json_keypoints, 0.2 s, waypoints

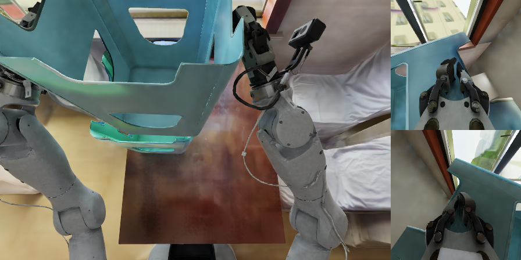R 658 -100 860, 82 38 42, 42 9 -90, 0. L 665 286 854, 87 -35 35, -33 12 94, 0. Camera 303 -13 1205, 31 0 -95, 0 -100 0
{"right": {"points": [559.1, -145.8, 809.5, 653.5, -101.2, 869.5, 661.9, -99.3, 851.4]}, "left": {"points": [560.6, 327.6, 812.5, 661.9, 287.1, 863.6, 668.4, 284.7, 844.8]}}

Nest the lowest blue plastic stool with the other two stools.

{"right": {"points": [562.0, -101.4, 804.8, 653.4, -50.7, 864.7, 661.9, -48.7, 846.6]}, "left": {"points": [564.4, 334.4, 811.4, 664.4, 291.9, 863.3, 671.0, 289.4, 844.6]}}
